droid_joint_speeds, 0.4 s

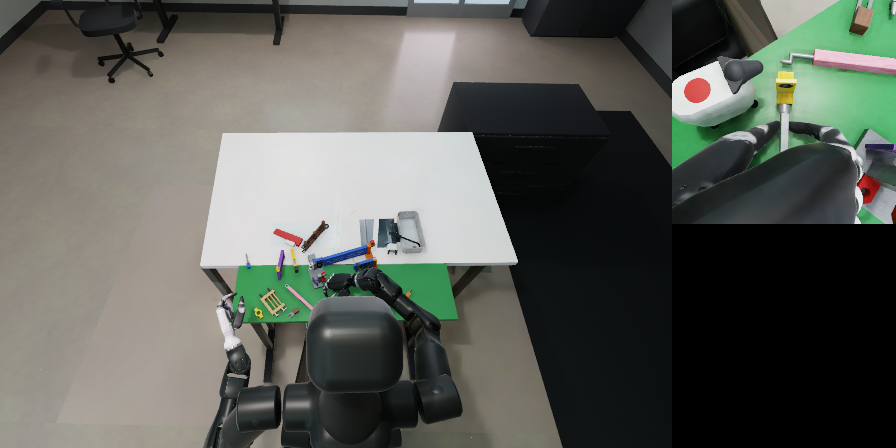R joints -46 -15 44 16 -24 -9 45, 390 34 4, -42 34 -84, 61 79 2, 7, tips 3 97 164, 2 126 182, -10 96 122, -27 101 119, -48 106 117. L joints 13 30 -2 -19 -10 -11 36, 360 341 168, 82 -53 21, 42 82 40, 15, tips -4 106 163, -3 143 171, 7 110 114, 24 113 115, 42 111 114. Camera -88 40 1249, 56 -3 -83, -4 -100 1

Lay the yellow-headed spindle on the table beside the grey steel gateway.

[-0.02, -0.03, -0.04, -0.14, 0.04, 0.11, 0.09, 1.00, 0.000, 0.000, 0.000, 0.000, 0.000, 0.000, 0.000, 0.000, 0.000, 0.000, 0.000, 0.000, 0.000, 0.000, 0.000, -0.01, 0.02, -0.07, -0.05, 0.16, 0.02, -0.06, 0.70, 0.000, -0.006, 0.002, 0.000, 0.008, 0.002, 0.000, 0.000, 0.000, 0.000, 0.000, 0.000, 0.000, 0.000, 0.000]
